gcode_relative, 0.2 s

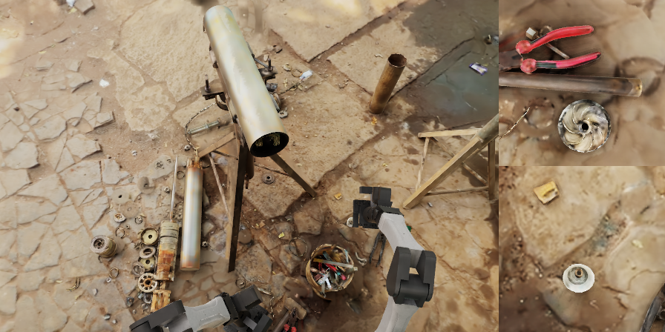R 451 -341 156, 36 0 -93, 0 -100 0, 60. L 87 85 140, -26 -43 -87, -85 52 0, 74. Camera 39 75 1387, 46 3 -89, 7 -100 1

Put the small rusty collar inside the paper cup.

T1 G91 G1 X-1.0 Y-0.3 Z-0.8 A0.0 B0.2 C0.0 S59.8
T2 G91 G1 X0.0 Y0.0 Z0.0 A0.0 B0.0 C0.0 S73.6
